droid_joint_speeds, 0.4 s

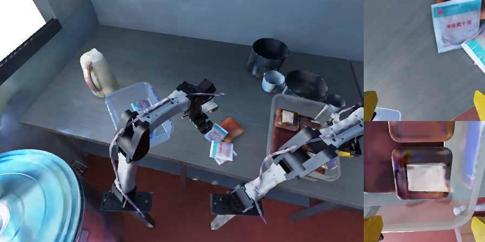R joints -62 109 111 -88 0 -45, 167 -553 198, 3 -6 -100, -29 -95 5, 83. L joints -43 113 103 -64 0 10, 322 -69 146, 20 -18 -96, -80 -60 -5, 92. Camera -179 -20 890, 56 3 -83, 3 -100 -1

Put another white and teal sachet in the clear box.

[0.00, 0.00, 0.00, 0.00, 0.00, 0.00, 0.12, -0.23, 0.18, -0.07, 0.30, -0.08, -0.51, 0.00]
